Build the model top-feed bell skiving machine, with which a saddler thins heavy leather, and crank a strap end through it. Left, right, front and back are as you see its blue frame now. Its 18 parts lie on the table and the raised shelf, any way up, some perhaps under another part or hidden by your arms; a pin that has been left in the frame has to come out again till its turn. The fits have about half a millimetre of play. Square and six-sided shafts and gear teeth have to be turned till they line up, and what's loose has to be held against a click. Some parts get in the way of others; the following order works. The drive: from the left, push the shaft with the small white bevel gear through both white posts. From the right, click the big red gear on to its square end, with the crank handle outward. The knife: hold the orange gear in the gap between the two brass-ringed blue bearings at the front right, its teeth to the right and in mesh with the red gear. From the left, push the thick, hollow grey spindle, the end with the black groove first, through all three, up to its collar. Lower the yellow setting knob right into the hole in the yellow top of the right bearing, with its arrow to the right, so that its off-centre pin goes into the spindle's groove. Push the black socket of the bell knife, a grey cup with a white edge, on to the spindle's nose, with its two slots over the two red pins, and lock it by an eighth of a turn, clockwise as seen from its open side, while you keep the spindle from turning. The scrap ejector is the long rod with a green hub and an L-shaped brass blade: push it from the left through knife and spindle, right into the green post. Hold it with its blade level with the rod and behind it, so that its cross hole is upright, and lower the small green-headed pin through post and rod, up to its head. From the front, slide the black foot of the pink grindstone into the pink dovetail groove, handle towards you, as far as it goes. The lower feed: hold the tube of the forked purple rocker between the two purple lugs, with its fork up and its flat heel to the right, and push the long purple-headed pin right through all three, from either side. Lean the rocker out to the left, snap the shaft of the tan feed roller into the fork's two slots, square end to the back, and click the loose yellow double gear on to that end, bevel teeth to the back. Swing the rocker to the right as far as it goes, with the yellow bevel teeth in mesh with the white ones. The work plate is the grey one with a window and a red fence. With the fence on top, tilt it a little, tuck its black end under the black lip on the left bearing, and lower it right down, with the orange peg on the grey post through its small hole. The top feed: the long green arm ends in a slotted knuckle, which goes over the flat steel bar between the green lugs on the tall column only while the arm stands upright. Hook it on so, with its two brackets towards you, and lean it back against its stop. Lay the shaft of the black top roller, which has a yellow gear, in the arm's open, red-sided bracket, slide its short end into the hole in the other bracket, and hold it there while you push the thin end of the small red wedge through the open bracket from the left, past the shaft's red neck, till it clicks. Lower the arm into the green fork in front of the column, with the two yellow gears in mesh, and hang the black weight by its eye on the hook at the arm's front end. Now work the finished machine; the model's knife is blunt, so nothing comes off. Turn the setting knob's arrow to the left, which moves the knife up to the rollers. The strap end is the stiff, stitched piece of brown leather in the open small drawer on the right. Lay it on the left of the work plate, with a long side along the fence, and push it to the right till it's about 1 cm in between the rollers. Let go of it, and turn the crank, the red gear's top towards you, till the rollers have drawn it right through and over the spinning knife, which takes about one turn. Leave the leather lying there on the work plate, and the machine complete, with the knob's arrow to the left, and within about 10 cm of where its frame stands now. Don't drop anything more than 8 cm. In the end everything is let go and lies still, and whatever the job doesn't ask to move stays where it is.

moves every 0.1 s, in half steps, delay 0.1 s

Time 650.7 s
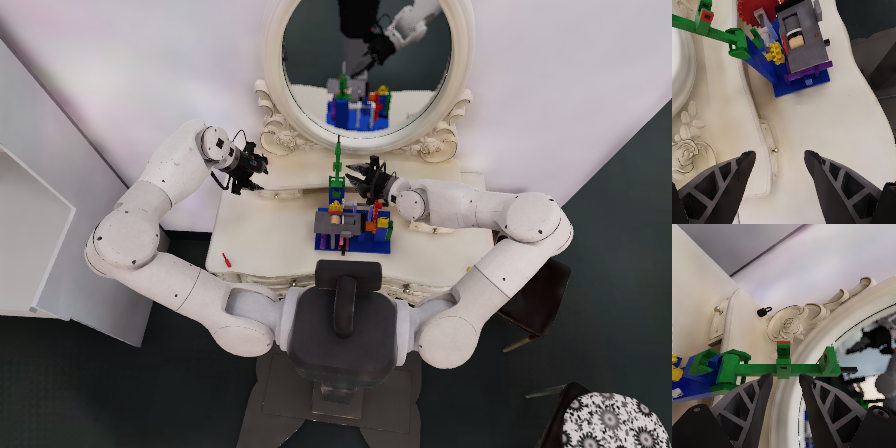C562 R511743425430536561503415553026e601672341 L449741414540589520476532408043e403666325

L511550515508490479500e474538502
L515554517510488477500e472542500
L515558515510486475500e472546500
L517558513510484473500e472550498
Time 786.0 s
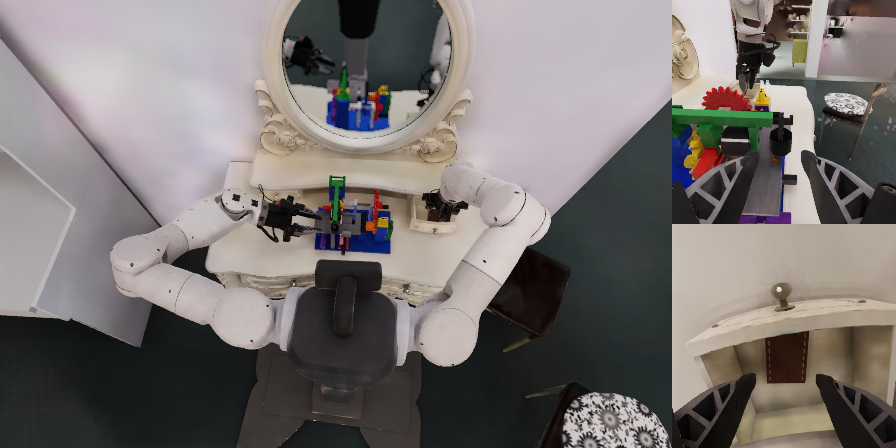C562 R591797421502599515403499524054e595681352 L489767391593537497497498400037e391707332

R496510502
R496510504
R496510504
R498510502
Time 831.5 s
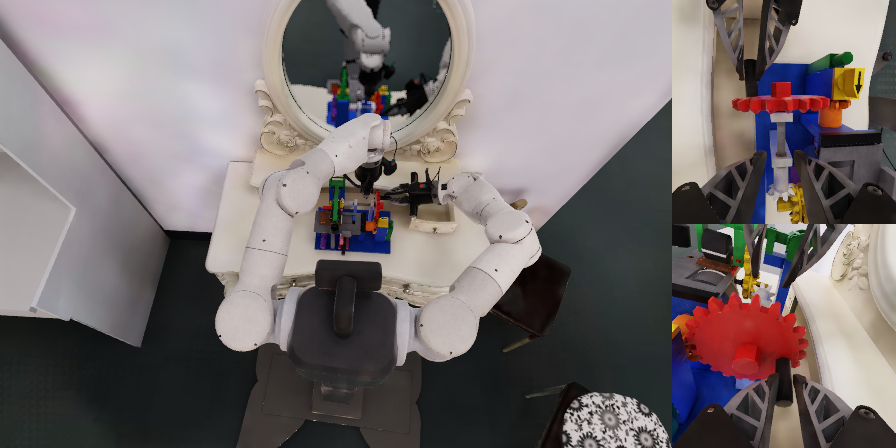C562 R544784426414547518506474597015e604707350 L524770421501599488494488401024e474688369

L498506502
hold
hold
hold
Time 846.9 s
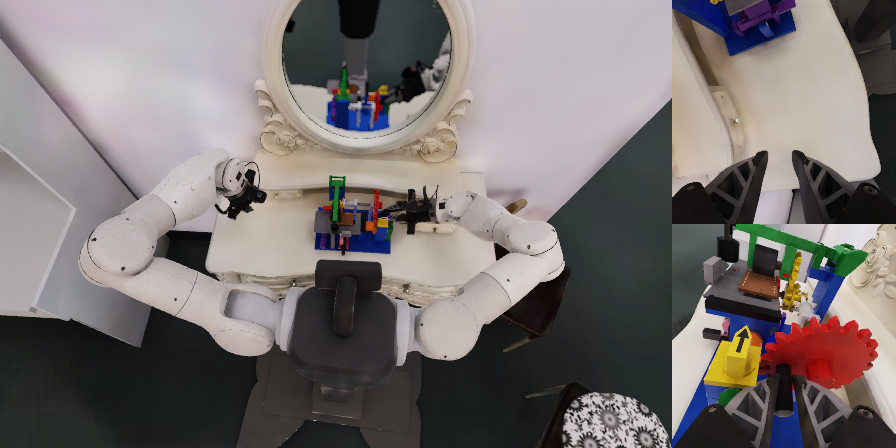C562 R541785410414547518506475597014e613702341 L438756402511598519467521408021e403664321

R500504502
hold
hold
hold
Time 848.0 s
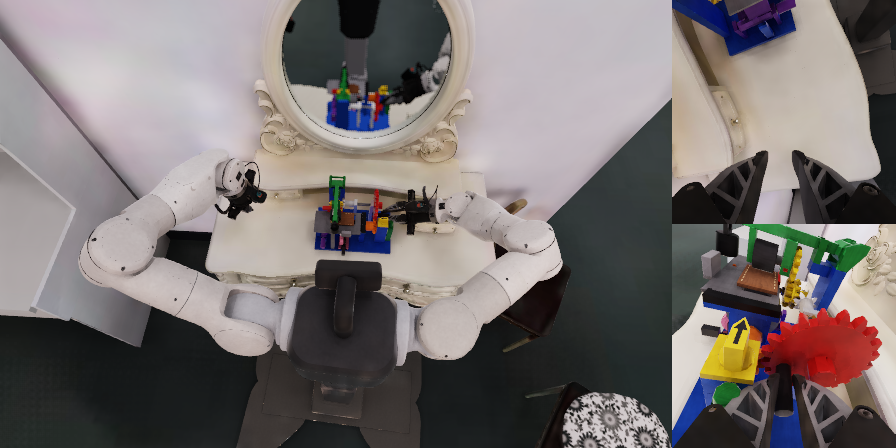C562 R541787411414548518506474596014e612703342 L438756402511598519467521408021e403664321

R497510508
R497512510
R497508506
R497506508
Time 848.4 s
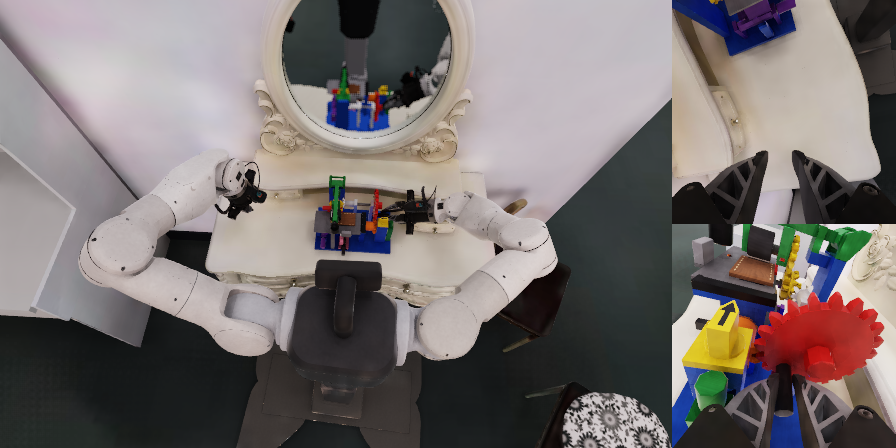C562 R541789412414548518506474596014e610705344 L438756402511598519467521408021e403664321

R497508512
R497506510
R497506510
R497506514
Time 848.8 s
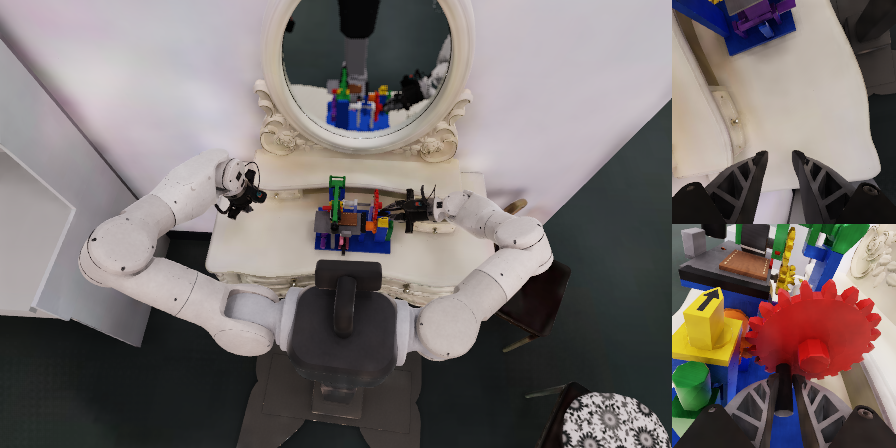C562 R541791414414548518506474596014e609706346 L438756402511598519467521408021e403664321

R497504510
R497502510
R499502512
R499502514
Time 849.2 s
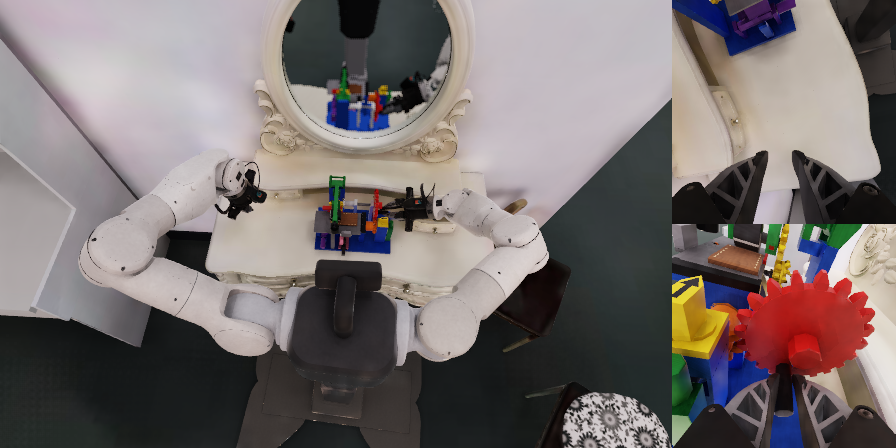C562 R541792417414548518506475597014e607707347 L438756402511598519467521408021e403664321

R499498514
R499498512
R499498512
R499496512
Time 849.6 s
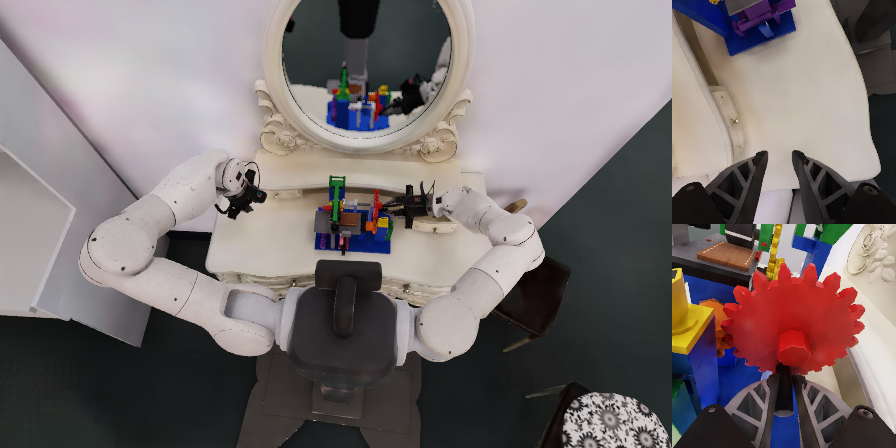C562 R541792419414548518506475597014e606708349 L438756402511598519467521408021e403664321

R499496510
R499496510
R499494512
R499494512
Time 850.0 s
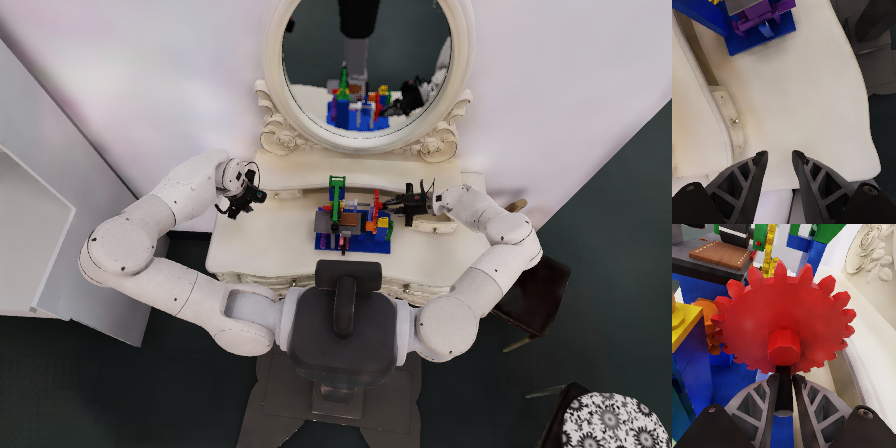C562 R541791420414548517505475597014e605709350 L438756402511598519467521408021e403664321

R499494510
R499490512
R497488516
R497488514
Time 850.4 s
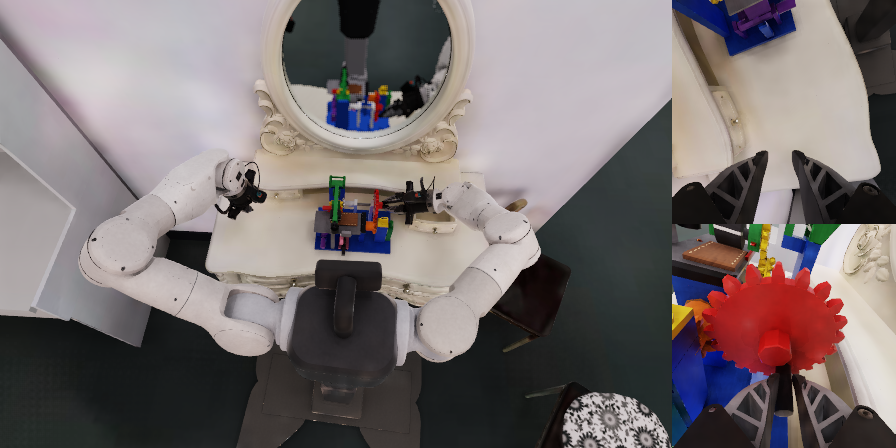C562 R541790422414548517505475597014e604709350 L438756402511598519467521408021e403664321

R497492508
R498496504
R498496504
R498496504
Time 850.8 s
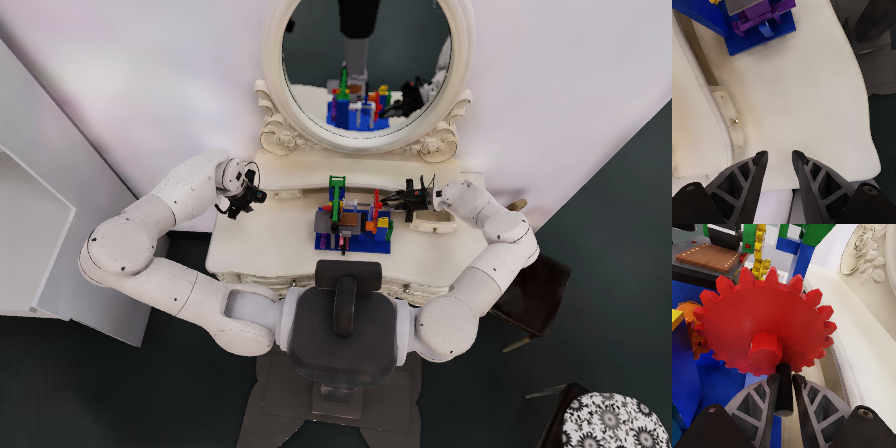C562 R541790423414548517505475597014e604709351 L438756402511598519467521408021e403664321

R498496502
R498496502
R498496502
R498496502
R498496502
R498498502
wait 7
R498498500500500500514
R498498500500500500513
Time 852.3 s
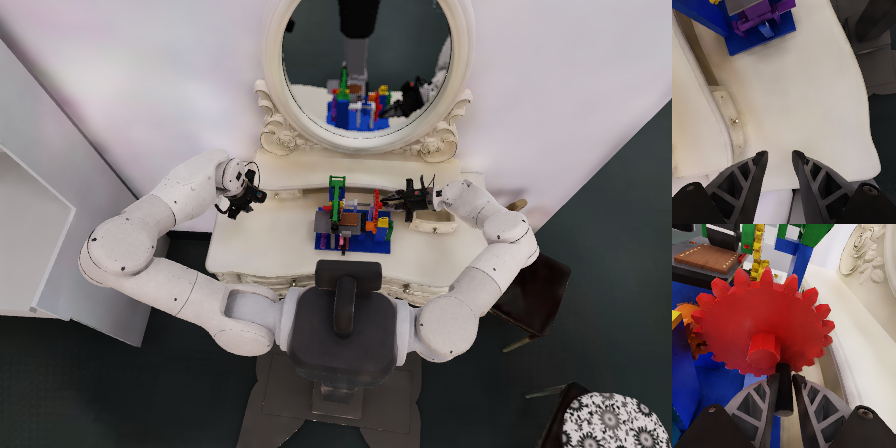C562 R541789423414547518506474596019e604709351 L438756402511598519467521408021e403664321

R500500500498500498507
hold
hold
R504504498
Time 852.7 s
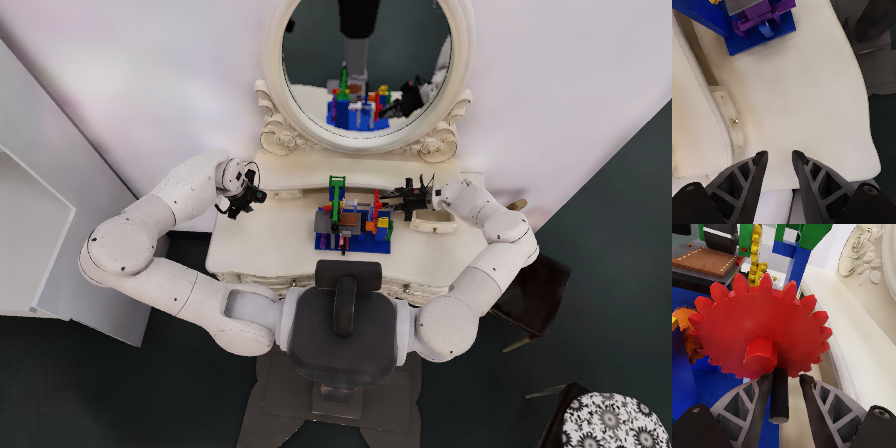C562 R540789424414547518506475597026e604709351 L438756402511598519467521408021e403664321

R514498495
R524492494
R530490496
R528490494
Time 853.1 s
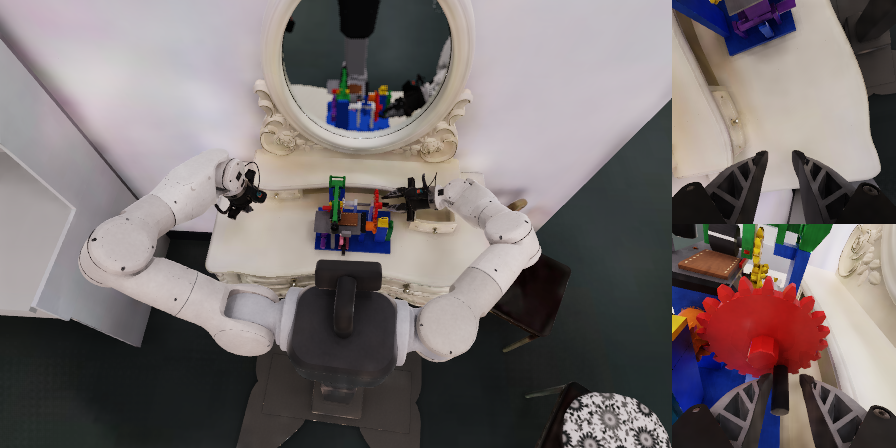C562 R543788423414548517506475597026e605708350 L438756402511598519467521408021e403664321

R528488494
R528488494
R524490496
R522494494
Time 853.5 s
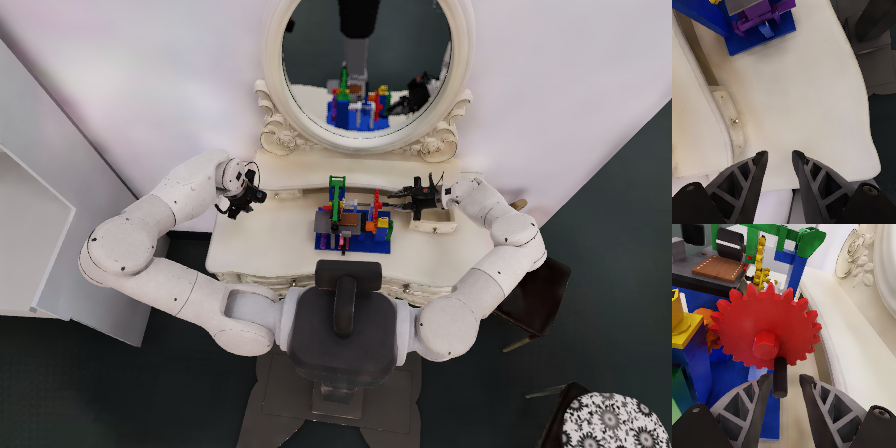C562 R548785422414548517506475597026e607707348 L438756402511598519467521408021e403664321

R522494494
R518496497
R514496497
R516496497
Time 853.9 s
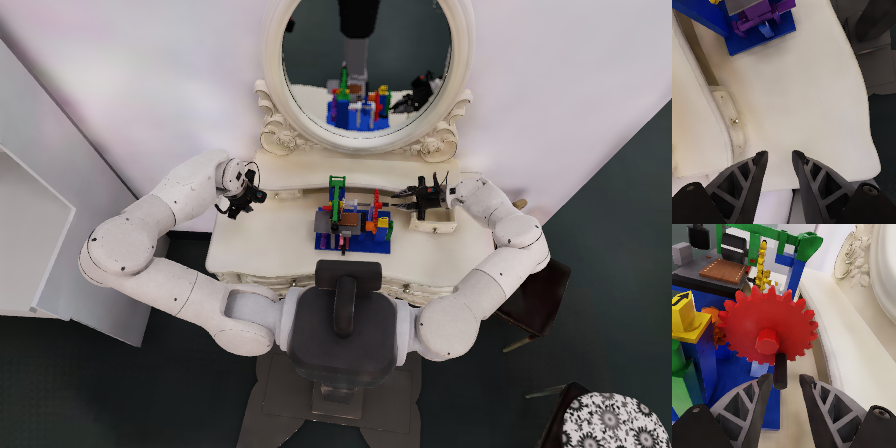C562 R550784422414548517506475597026e608706346 L438756402511598519467521408021e403664321

R518496497
R516496497
R514498497
R514498497
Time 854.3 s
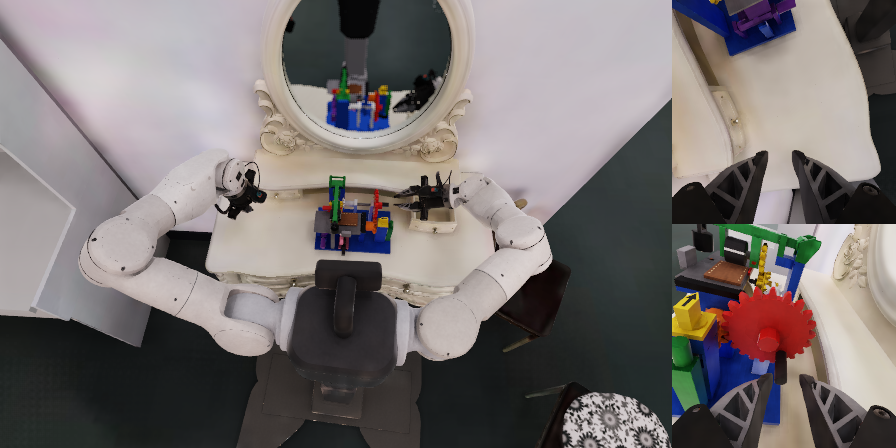C562 R552782421414548517506475597026e609706345 L438756402511598519467521408021e403664321

R514498497
R514498497
R514498497e509506489
R514498497e511506489
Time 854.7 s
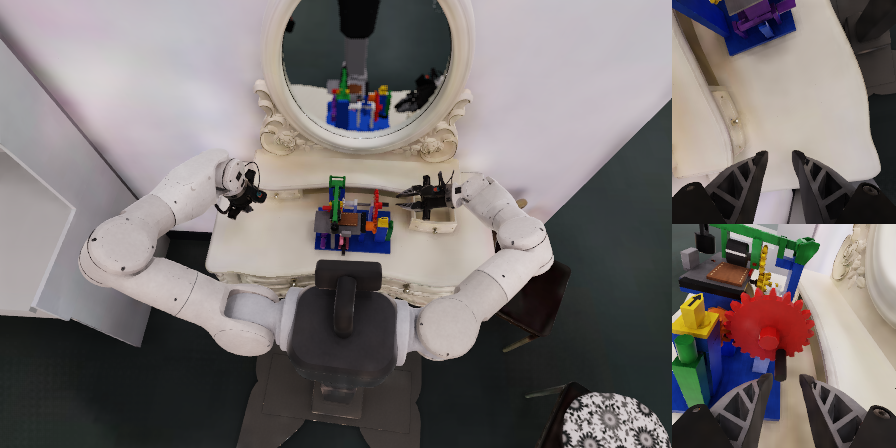C562 R554782421414548517506475597026e610705345 L438756402511598519467521408021e403664321

R514498497
R514498497
R514498497
R514498499
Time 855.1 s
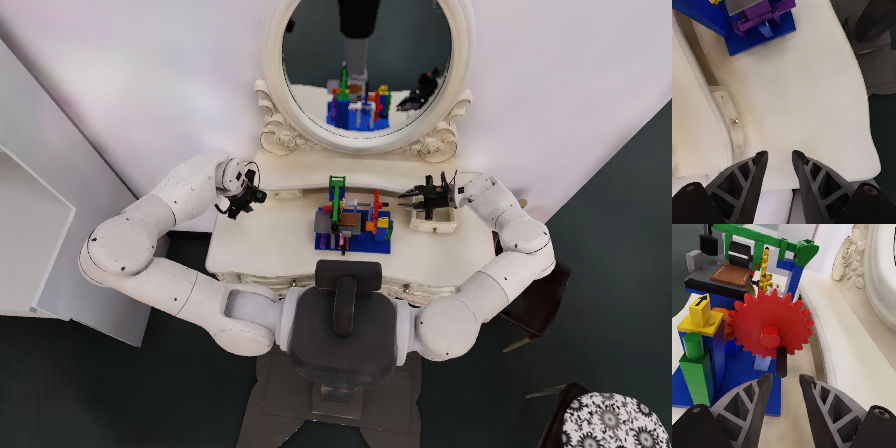C562 R555781420414548517506475597026e611706343 L438756402511598519467521408021e403664321

R512498499
R508500499
R506500500
R504500498
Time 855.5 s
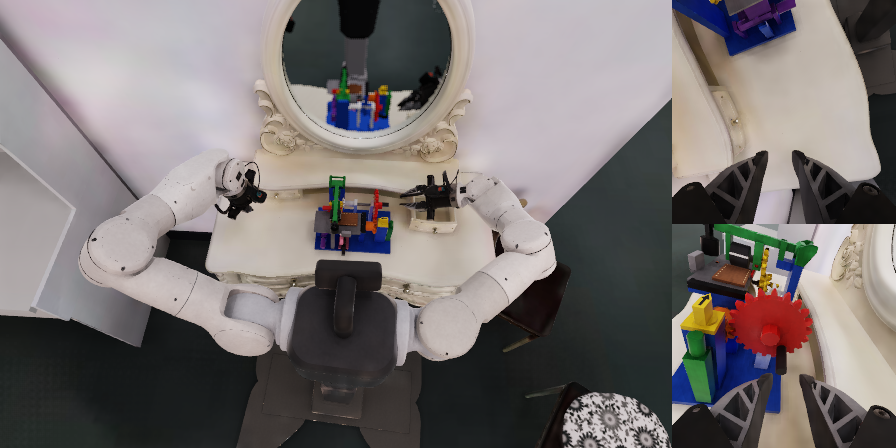C562 R556780420414548517506475597026e611706343 L438756402511598519467521408021e403664321

R504502498
R504502500
R506504500
R504504500
R504502498
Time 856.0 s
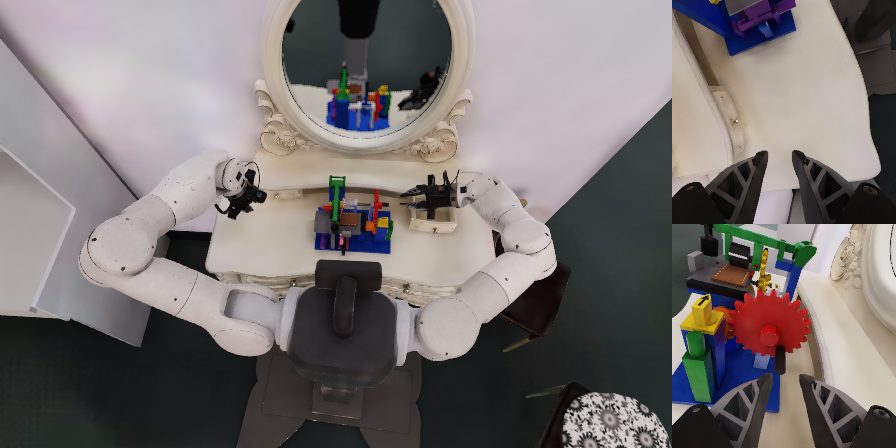C562 R557780420414548518506475597026e611706343 L438756402511598519467521408021e403664321

R502502498
R502502498
R502502498
R502502498
R504502498
R504502500
R504502500
R504502500
R504502498
R504502498
R504502498
R504502500
R504502500
R502502500
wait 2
L523516492503492490479
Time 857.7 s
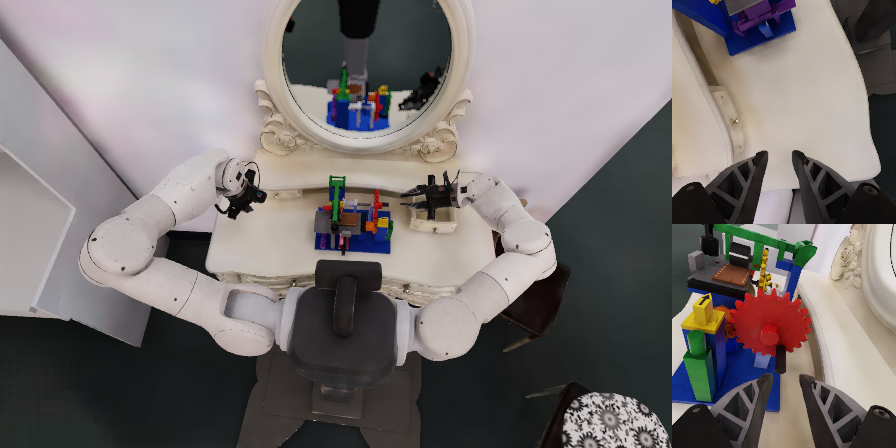C562 R557780420414548518506475597026e611706343 L438756402511598519467521408021e402665321

L547534484506486479479
L544532478504490482491
L545530480504490482500
L555534481508488475500
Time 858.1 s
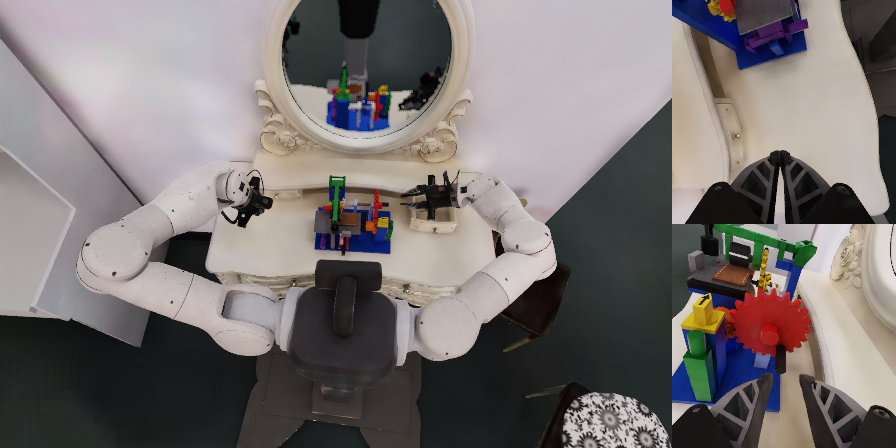C562 R557780420414548518506475597026e611706343 L447761400522594525478530407000e398670319

L544532478504490480500
L544530478504490482500
L553534482508488477500
L546532478503490482500
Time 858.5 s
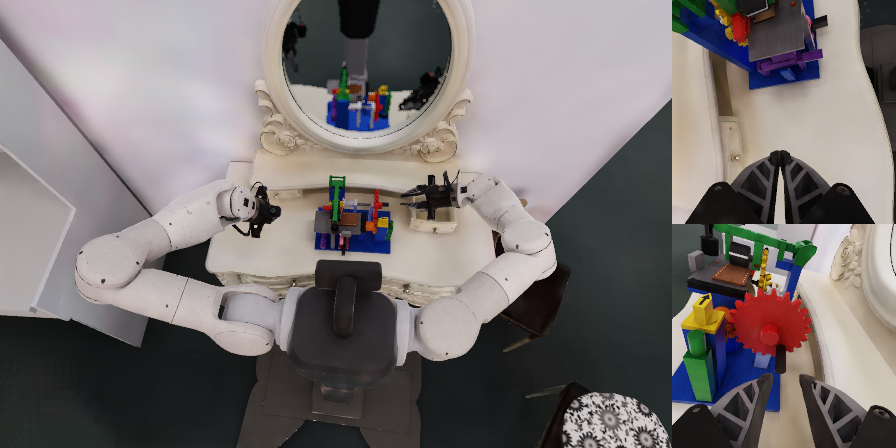C562 R557780420414548518506475597026e611706343 L457768396534588533492538408000e393678317

L545532480503490482500
L553536482508488477500
L544534476504490482500
L546532476503490482500
